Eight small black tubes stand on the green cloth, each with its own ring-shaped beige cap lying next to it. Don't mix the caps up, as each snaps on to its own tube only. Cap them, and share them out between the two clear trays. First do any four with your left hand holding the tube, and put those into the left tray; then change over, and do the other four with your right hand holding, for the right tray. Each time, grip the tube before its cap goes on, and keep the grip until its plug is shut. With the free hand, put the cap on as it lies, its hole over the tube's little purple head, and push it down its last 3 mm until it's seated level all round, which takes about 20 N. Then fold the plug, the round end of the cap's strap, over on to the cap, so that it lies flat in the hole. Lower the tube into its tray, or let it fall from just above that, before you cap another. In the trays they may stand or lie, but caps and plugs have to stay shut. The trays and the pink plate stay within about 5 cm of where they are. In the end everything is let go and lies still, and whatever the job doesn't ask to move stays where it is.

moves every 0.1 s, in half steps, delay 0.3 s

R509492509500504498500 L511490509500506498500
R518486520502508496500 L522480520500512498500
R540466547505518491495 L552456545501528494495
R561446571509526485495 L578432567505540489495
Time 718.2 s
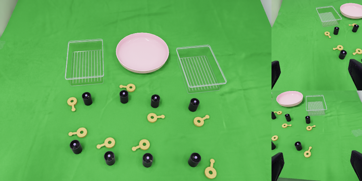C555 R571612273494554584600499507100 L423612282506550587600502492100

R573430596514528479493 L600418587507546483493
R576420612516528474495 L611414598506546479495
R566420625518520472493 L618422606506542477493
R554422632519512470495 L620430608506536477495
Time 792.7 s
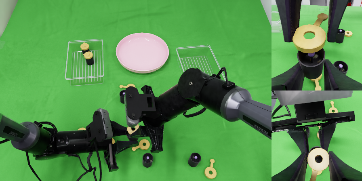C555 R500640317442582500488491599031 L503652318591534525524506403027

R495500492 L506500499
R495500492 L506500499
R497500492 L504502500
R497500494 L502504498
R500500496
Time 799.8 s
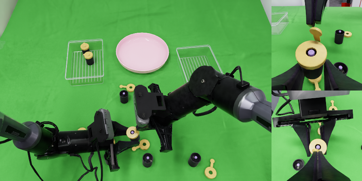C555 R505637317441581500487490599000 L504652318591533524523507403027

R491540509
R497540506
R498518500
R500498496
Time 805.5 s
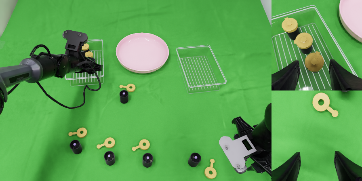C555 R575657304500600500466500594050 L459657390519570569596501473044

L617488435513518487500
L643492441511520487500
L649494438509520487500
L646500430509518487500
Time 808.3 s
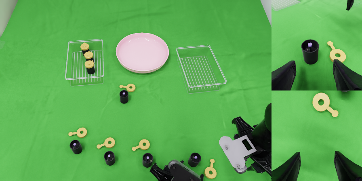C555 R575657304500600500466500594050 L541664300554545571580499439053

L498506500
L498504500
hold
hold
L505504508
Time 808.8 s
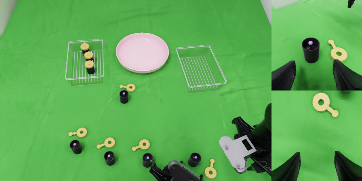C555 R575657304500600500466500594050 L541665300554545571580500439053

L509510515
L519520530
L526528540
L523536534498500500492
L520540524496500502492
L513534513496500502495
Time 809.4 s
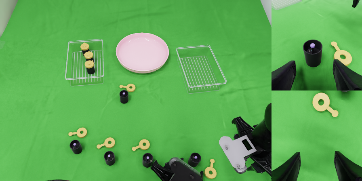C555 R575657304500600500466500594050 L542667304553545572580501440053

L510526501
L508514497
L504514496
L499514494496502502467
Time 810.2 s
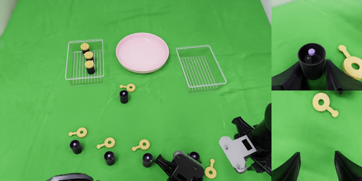C555 R575657304500600500466500594050 L545672310553544573581501441029

L497488492496502502487
L493454489
L489422485498502500490
L481398508508504497490
L478386526516506495490
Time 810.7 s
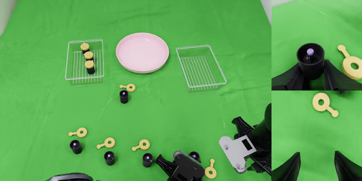C555 R575657304500600500466500594050 L545672309553545572580501441027

R488500501500494498500 L466400563526512496490
R476500500500488498500 L454412595534516497490
R452502498500478500500 L443426604538522497490
R433506496502470500500 L438432596538526495490
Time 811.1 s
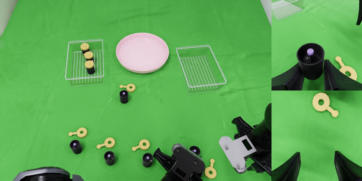C555 R575657304500600500465500594050 L543659310555543571579502438027

R425522491502470500500 L438442570530532493490
R426536487500474500500 L438450548526538494490
R445546487500484500500 L436464520516542497490
R461552488502492502500 L434474498510544497490
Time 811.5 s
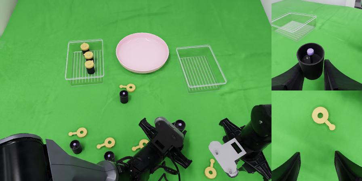C555 R567658303501600500453500588050 L532652327563532570570514430027

R477542490 L429486470502546498490
R485532493 L425494453494548499490
R490516497 L426500432488546499490
R494506501 L426502420482546500490
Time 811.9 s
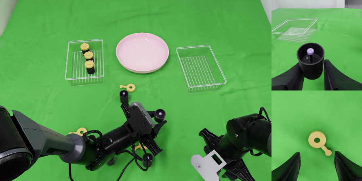C555 R558666301500600500444500583050 L520650333577530557553519418027

L443498429484536497490
L461492441488526495490
L483484463495514494490
L496480480499506494490
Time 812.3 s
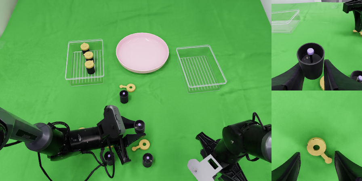C555 R557669300500600501443499582050 L506654324587536533531512406027

L501478492501504494490
L502478496501502494490
L504478496501502494490
L504478498503500494490
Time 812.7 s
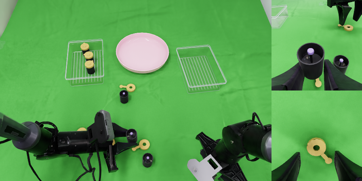C555 R557669300500600501444499583050 L503655318589538524523507403027

L502482498501500494490
L500490498
L500496500
hold
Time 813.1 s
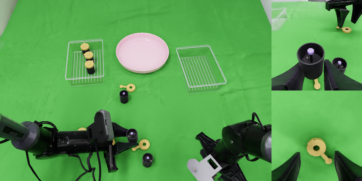C555 R557669300500600501444499583050 L503653318590537524522507403027

hold
hold
R500508498
R500514496
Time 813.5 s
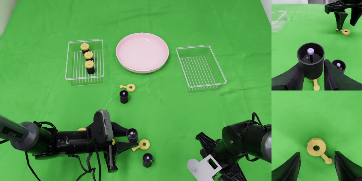C555 R557669300500600501444499583050 L503652317591535523522507403027

R499526494
R499534492498502498500
R501532492
R501524494
R502512498500498500472
R502508498500498500472
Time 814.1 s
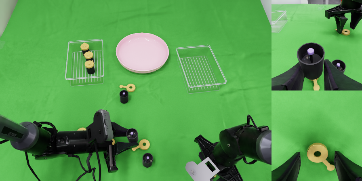C555 R557672300500600501444500583050 L503652317591535523522507403027

R503508494498498498485
R503506494498500498492
R503504494498512500492
R503502494498524500492
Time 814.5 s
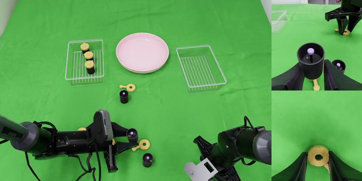C555 R556674300500600501445499583031 L503652317591535523522507403027

R504500496498556500490
R504496496498584500490
R504496496498606502490
R502498498500616502490
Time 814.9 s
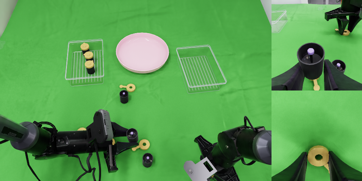C555 R556674300500600501452499588031 L503652317591535524522507403027

R502498498500620502490
R502498498500622500490
R502498498498622502490
R504498498498622502490
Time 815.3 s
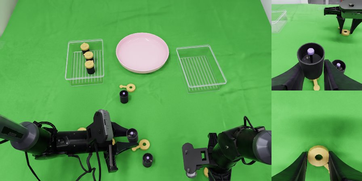C555 R556674300500600501508499600031 L503652317591535524522507403027

R504500498498618502490
R504502498498614500490
R504504498498588500490
R504506498498564500490
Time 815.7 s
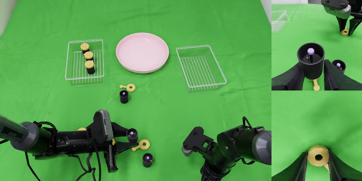C555 R556674300500600501570499572031 L503652317591535524522507403027

R504504496498534498490
R504504496496516498490
R505504493496506498520
R504504496496502498520
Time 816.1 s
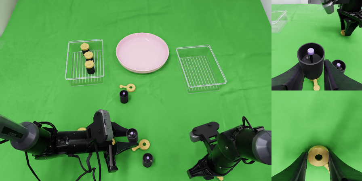C555 R556674300500600502595500531031 L503652317591535524522507403027

R504496496498500498512
R506490495500500498500
R510478499516490495500
R514466505532482493500
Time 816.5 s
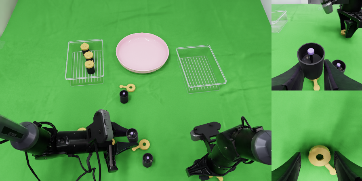C555 R556674300500600502596500527049 L503652317591535524522507403027

R511466511552468499500
R504472518565456508500
R493482515560450521500
R485486509551446528500
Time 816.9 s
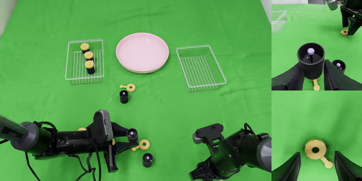C555 R559671299503600509595494532049 L503652317591535524522507403026

R484492505539450533500
R484496503531454533500
R484496501525460534500
R486496497521466532500
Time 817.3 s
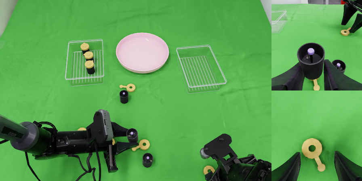C555 R559670300488592537585490552049 L503652317591535524522507403026

R486492497518476526500
R486490497516482521500
R490490499511488513500
R494492501509494505500
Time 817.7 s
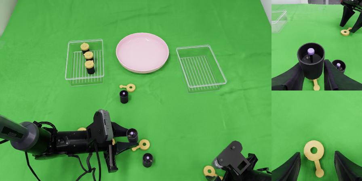C555 R558671300464583544575497566049 L503652317591535524522507403026

R496494498504496502500
R496496498
R498496498
R498496500
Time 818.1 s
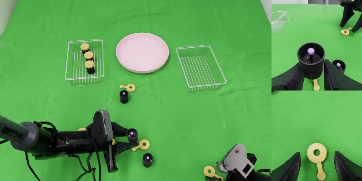C555 R557670300456578545571499570049 L503652317591535524522507403026

R498496500
R498496500
hold
hold
hold
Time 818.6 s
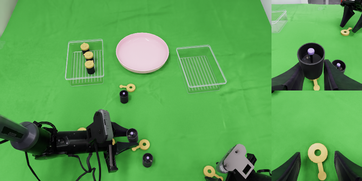C555 R557670300456578545571499570049 L503652317591535524522507403026

hold
R499498506
R495500509 L502500500502500500490
R491504511500498500500 L504500502
R491510515500496500500 L504500502504500500490
R495518512 L504502502
R497522512500498500500 L504502500
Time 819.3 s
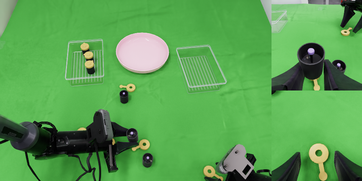C555 R556670300455577545570499571049 L503652318591535524523507403026

R499518512 L504504498
R501514510 L504504498
R501508510500500500469 L504504496
R501506510500500500469 L504504496
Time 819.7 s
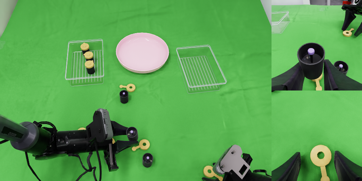C555 R555672300454578544569500573049 L503651318590534525524508403026

R501504510500500500482 L504502498
R501504508500500500488
R501490510500502502488
R499478510502502504488
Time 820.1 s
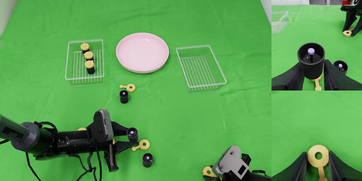C555 R555673300454577544568499573031 L503652318590535525523509403026

R501452506505506506490
R504432500507508505490
R518428500508512499490
R530434497507516491490
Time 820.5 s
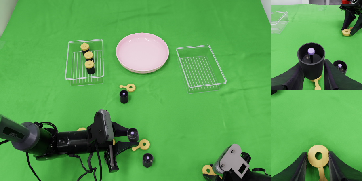C555 R554671301453576545568499573031 L504652318591535525523508403026

R551444533516518476490
R569448570525518466490
R585448613532518451490
R591444636533516443490
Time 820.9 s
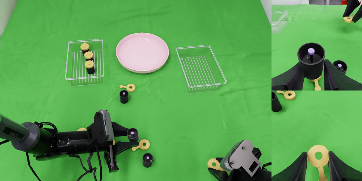C555 R556660302454572551571495570031 L504652318591535525523508403026

R583448635523514440490
R570458624509514441490
R529476594489506449490
R502490566480502460490
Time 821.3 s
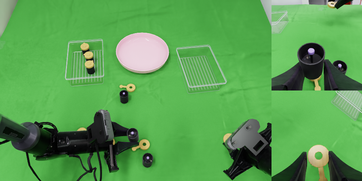C555 R568650319479571567570463561031 L504652318591535525523509403026

R487500535478498476490
R447508513467486487490
R406514501455474496490
R360512483450458505490
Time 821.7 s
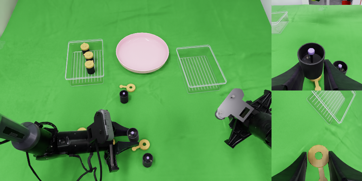C555 R573645335500575567557445561031 L504652318591535525523509403026

R338508469451448512490
R329498453458442522490
R324488444462440528490
R325474436467438531490
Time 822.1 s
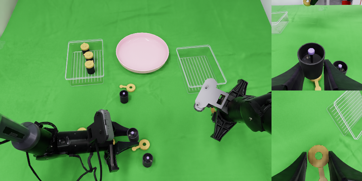C555 R558646336493587549544459580031 L504652318591535525523509403026

R329464431471436535490
R339458430477440536490
R347456428481442536490
R374470439487456529490
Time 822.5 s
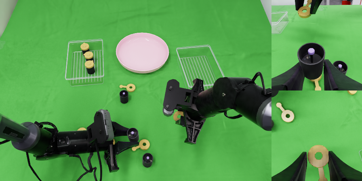C555 R530644328468591525518480596031 L504652318591535525523509403026

R397486451490468523490
R431500468491482513490
R452506478493492507490
R473504486494496505490
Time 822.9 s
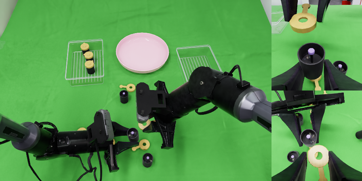C555 R507639320448585506493488599031 L504652318591535525523509403027

R483500491
R488496495
R489496495
R489496495
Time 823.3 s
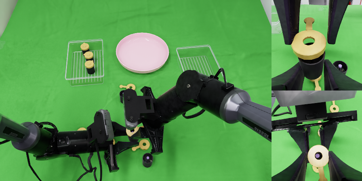C555 R501640316445584501487491599031 L504652318591535525523509403027

R492496497
R494496497
R498498498
hold
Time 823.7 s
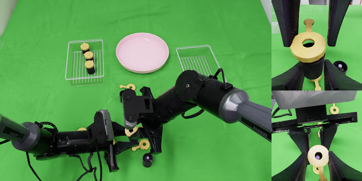C555 R500640316444583501488491599031 L504652318591535525523509403027

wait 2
R504504498
R508508497
R508514497502500500490
R510522497
R510524497
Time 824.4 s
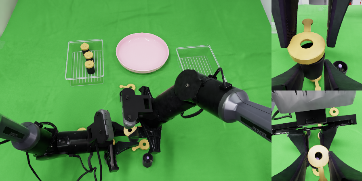C555 R499640316443582500488491599031 L504652318591535525523509403027

R508522501
R518540498497502492490 L506476501503500490490
R529562491493500485490 L512452505508502481490
R539578484488498481490 L517430507512502473490
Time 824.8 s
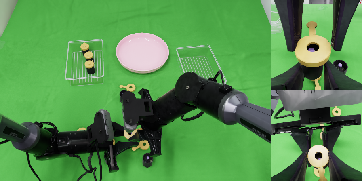C555 R499641315443582500486491599031 L504652318590535525523509403027

R544588476486496477490 L521408506515504465490
R536574477488496481490 L521414506515504467490
R534570475488496481490 L519414506515502468490
R532566475488496483490 L519414506515502468490
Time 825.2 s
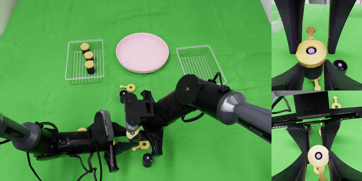C555 R501644316444583500487491599031 L504653318590535525523508403027

R532564475488496483490 L519414506515504470490
R520542482493498489490 L512438505512502479490
R509518489497500494490 L508462503507502487490
R501502494500500498490 L502482502504500496490
R496486498502502504490 L498500500500500502490
R498488498502502502515
R500492498502502502515
R502490500502502502513
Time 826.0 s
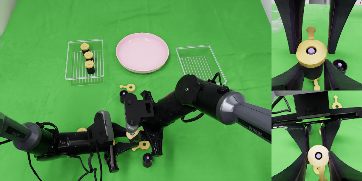C555 R501644316445583500487491599031 L504653318591535524523507403027

R508490501 L496504496
R527492508 L496506496
R543496510 L496506496
R557508511500500500494 L496506496
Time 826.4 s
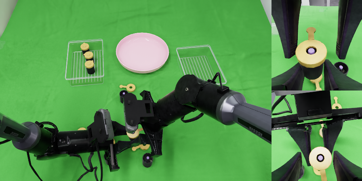C555 R500644316444583500487491599047 L504652318591534525523509403027

R561516510500500498494 L498506496
R555520507500500498486 L498506496
R547522506500500500488 L498506498
R532516501500500500474 L498506498
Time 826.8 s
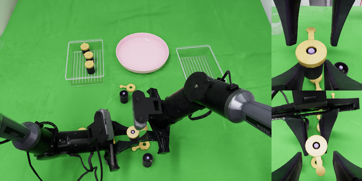C555 R505644318444583501487490599045 L504651318591533525523509403027

R518510498498500500479 L498506498
R510508495498500498480 L498504498
R507508493496502498489 L498504498
R507508493 L498504500
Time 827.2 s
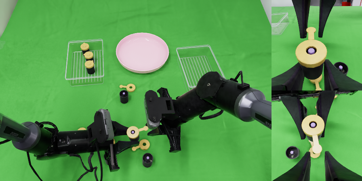C555 R512646320444583502487489599016 L504651318591533525523509403027

R507508493
R508506495
R506504495
R504502498
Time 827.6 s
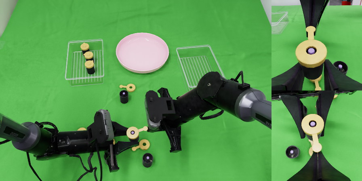C555 R512646320444583501487489599000 L504652318591534525523509403027

hold
hold
hold
R496496500
